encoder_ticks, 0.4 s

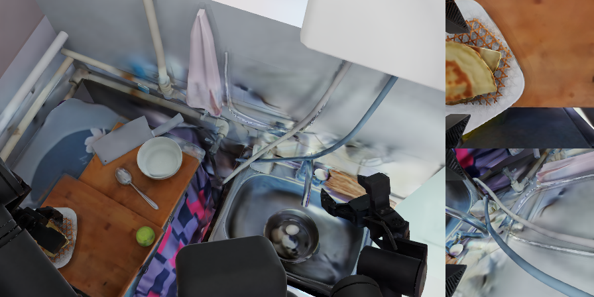R joints 22 -9 -28 -152 9 68 53, 371 -326 205, 77 24 -60, 28 -96 -2, 103. L joints -133 28 152 -100 19 -24 -4, 293 489 99, -5 3 -100, -83 56 6, 102. Camera 0 0 1252, 43 -2 -90, -7 -100 -1
2301,1949,1725,317,2155,2818,2649,103,538,2369,3774,910,2266,1770,2008,102

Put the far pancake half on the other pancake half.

2301,1949,1725,317,2155,2818,2649,103,431,2329,3723,903,2266,1687,1976,103
